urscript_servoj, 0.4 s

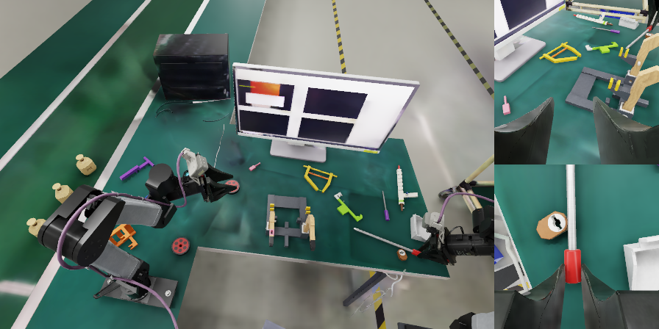R joints -16 94 45 -44 -43 -88, 248 -395 28, 15 67 -73, 95 -30 -7, 16. L joints -14 85 21 69 49 -5, 302 209 186, 45 -89 6, -89 -45 2, 39. Camera -141 80 869, 60 11 -79, 18 -98 0
servoj([-0.2742, 1.6448, 0.7870, -0.7640, -0.7569, -1.5356]) # right
rq_move(209) # right
servoj([-0.2430, 1.4784, 0.3716, 1.2011, 0.8594, -0.0930]) # left
rq_move(140) # left

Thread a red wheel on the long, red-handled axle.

servoj([-0.2763, 1.5753, 0.8602, -0.8403, -0.7643, -1.5387]) # right
rq_move(255) # right
servoj([-0.3731, 1.6140, 0.3954, 1.1946, 0.4066, -0.1124]) # left
rq_move(60) # left
